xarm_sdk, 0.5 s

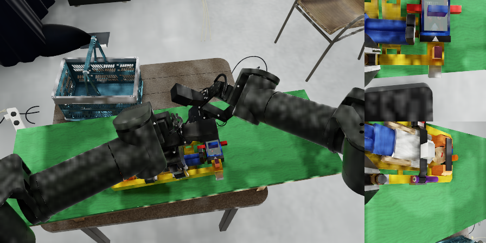R 552 -27 215, -5 63 -78, 99 -6 -11, 16. L 446 -14 229, -12 -27 -96, -99 5 11, 16. Camera 143 37 937, 54 -9 -84, -17 -99 0
right.set_servo_cartesian([551.8, -27.4, 215.1, -172.1, -38.2, 81.9])
right.set_gripper_position(129)
left.set_servo_cartesian([446.2, -13.6, 229.1, 173.7, -15.9, -91.2])
left.set_gripper_position(129)

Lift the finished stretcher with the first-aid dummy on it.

right.set_servo_cartesian([564.0, -26.4, 195.2, -179.0, -40.2, 86.3])
right.set_gripper_position(0)
left.set_servo_cartesian([457.7, -12.5, 196.9, 179.2, -14.6, -92.6])
left.set_gripper_position(0)
